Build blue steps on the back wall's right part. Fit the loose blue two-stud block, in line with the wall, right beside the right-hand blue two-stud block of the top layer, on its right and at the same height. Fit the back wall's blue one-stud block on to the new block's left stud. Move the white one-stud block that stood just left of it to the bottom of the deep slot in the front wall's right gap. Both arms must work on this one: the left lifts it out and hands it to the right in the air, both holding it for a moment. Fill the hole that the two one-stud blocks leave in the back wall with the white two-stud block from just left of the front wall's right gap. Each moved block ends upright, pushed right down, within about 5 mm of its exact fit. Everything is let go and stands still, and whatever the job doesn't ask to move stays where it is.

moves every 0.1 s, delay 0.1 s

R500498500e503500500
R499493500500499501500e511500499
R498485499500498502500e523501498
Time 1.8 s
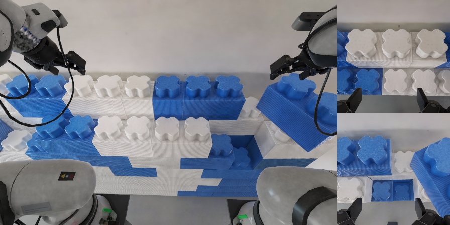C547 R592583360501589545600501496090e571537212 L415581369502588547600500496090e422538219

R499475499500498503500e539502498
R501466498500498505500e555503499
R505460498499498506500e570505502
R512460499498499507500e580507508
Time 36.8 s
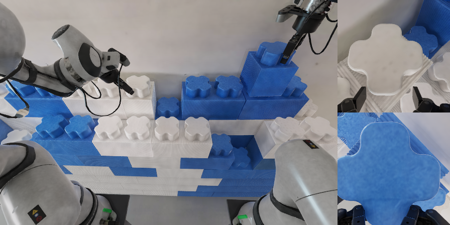C547 R619593402499600500571501571057e648560295 L449629403534589530569498427078e411511284

R499516497 L502513513500501503500
R499514498 L502513513499501503500
R499513498 L502513513499500503500
R499513498 L502514514499500503500
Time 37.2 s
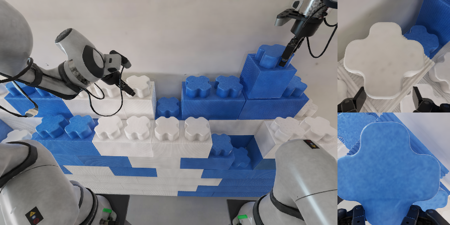C547 R619595402499600500571501571057e648561294 L450632404535589530568498427078e413511287

R499513498 L502514514500500503500
R499511498 L501512513500501504500
R499510498502502501490 L500509511500501504500
R499509498502502501490 L500506511499501504500
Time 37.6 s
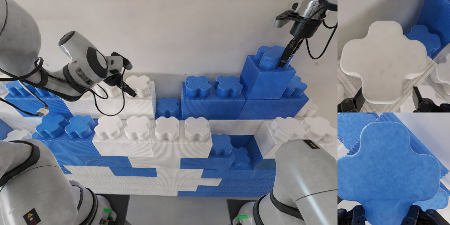C547 R619596402499600500571501571057e649561294 L450634404534589530568498427078e414511289

R499508498502502501490 L499504510
R499508498502502501490 L500504510
R499507498 L500505509
R499505498 L500505507
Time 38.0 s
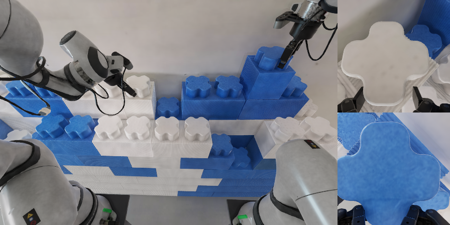C547 R619598402498600501572501570057e649562293 L450634406534589530568499427078e416511291

R499503499 L500505505
R499502499 L499504502
R498501500 L499501500
hold
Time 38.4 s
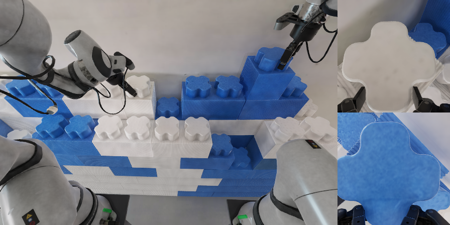C547 R619598402498600502572500569057e650562292 L450636408531590530568501427078e418511293

L501498497
L501497497
L501497497
L501497498
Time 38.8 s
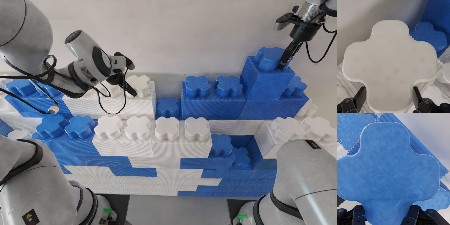C547 R619598402498600502572500569057e650562292 L450636407531591529568500427078e419511293

L501497498
L501497498
L501497498
R499501500500500500534 L501497498501499499460
R499501500500500500534 L501497498501499499460
R499501500500500500534 L501497498501499499460
R500501500500500500526 L501498498501500499460
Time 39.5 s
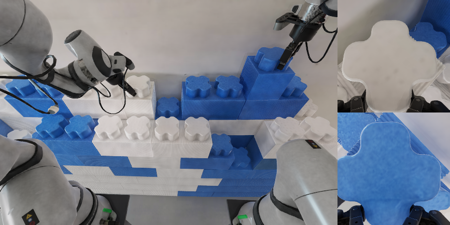C547 R618599402498600502572500569076e650563292 L450635408531590529568500427057e418511293

R502499500500500500513 L500499497501500499460
R504497500 L500499498500500499460
R504496500 L500499498501500499460
R504496500
